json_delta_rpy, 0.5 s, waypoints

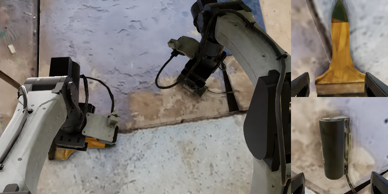R 422 -156 76, -1 1 -100, 72 -70 -1, 77. L 287 176 80, -2 0 -100, -98 22 2, 63. Camera 99 34 707, 40 -4 -92, -11 -99 0

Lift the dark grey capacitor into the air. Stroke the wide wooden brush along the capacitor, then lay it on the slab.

{"right": {"position": {"x": -4.5, "y": 1.8, "z": -37.5}, "rotation": {"roll": 0.1, "pitch": 0.5, "yaw": 0.1}}, "left": {"position": {"x": -7.4, "y": -10.9, "z": -37.5}, "rotation": {"roll": -0.1, "pitch": 0.0, "yaw": 0.0}, "grip": 0.63}}
